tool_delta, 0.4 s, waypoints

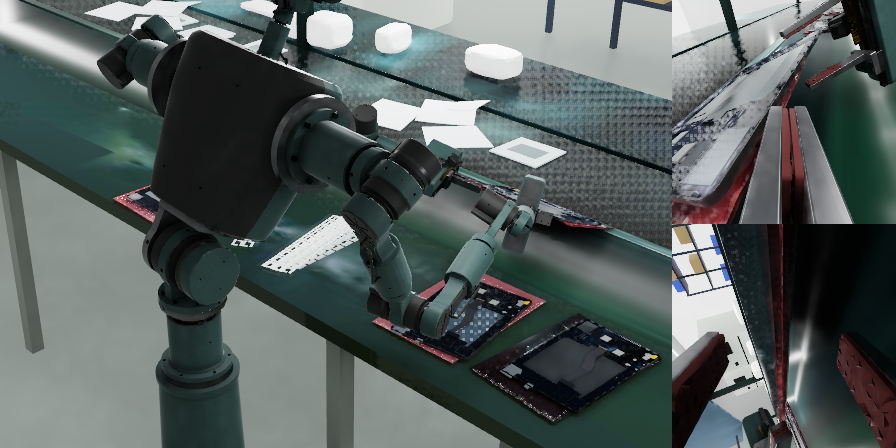R 406 1057 2074, 22 34 92, -28 92 -27, 50. L 306 1047 2156, 86 21 -46, -49 13 -86, 0. Base. Head 0 62. Camera 1126, 0 47 88, 100 0 0

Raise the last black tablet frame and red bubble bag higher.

R499503514499500500499 L499497500500499500500 B500500500
